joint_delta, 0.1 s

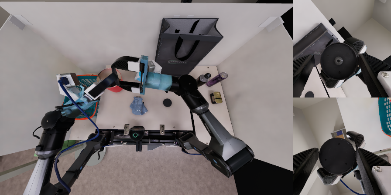R joints 27 85 -79 93 53 16, 274 81 419, 16 99 3, -31 8 -95, 74. L joints -4 52 -50 -96 44 41, 269 99 420, 66 -75 12, -53 -34 78, 87. Camera 110 -25 690, 28 0 -96, 1 -100 0

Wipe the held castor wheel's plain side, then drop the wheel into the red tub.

R500500500500500500481 L498501504489498509469
